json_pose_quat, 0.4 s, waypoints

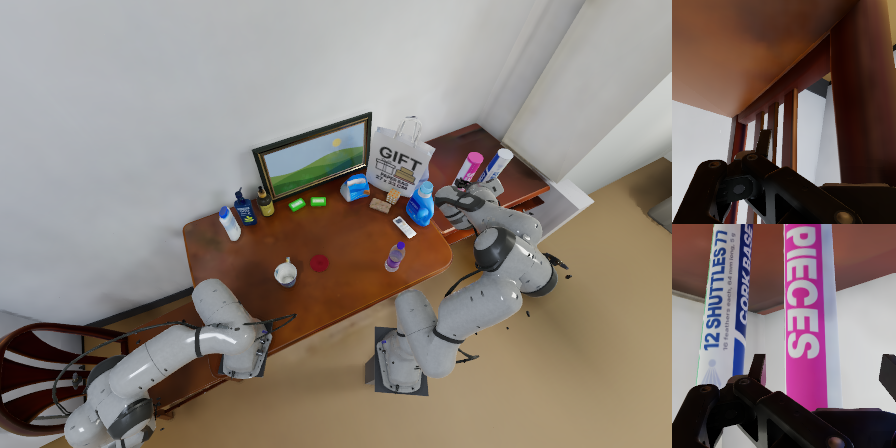R 686 -604 253, 83 -19 -53, 23 97 0, 88. L -299 855 -245, 50 59 -64, -83 52 -18, 89. Camera -197 -36 1244, 52 2 -85, 7 -100 2
{"right": {"position": [0.686, -0.604, 0.253], "rotation": [0.483, 0.101, 0.868, -0.056], "gripper": 0.088}, "left": {"position": [-0.299, 0.855, -0.245], "rotation": [0.406, -0.473, 0.771, 0.130], "gripper": 0.089}}

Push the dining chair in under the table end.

{"right": {"gripper": 0.089}, "left": {"position": [-0.295, 0.858, -0.249], "rotation": [0.406, -0.472, 0.772, 0.129]}}
